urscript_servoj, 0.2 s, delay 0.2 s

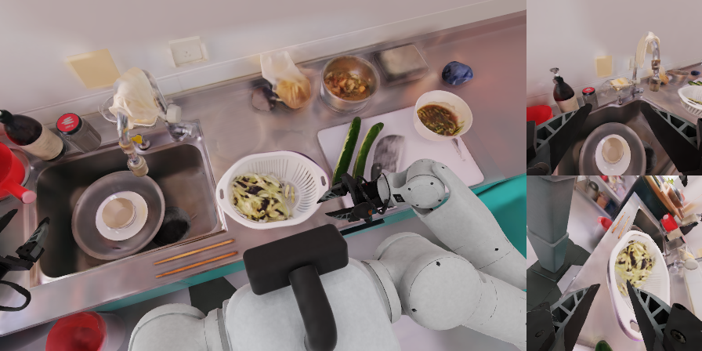R joints -147 -38 129 -133 0 -29 63, 220 -181 325, 19 72 -67, 77 31 56, 48. L joints 132 -38 -148 -87 -48 13 -67, 358 501 463, 83 -48 -27, -50 -86 -1, 82. Camera 30 52 1140, 37 -11 -92, -29 -96 0
servoj([-2.5675, -0.6716, 2.2447, -2.3167, -0.0001, -0.5082, 1.0966]) # right
rq_move(107) # right
servoj([2.3095, -0.6576, -2.5829, -1.5125, -0.8352, 0.2219, -1.1732]) # left
rq_move(0) # left

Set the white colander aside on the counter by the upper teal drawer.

servoj([-2.5586, -0.6652, 2.2216, -2.3278, -0.0137, -0.5000, 1.0886]) # right
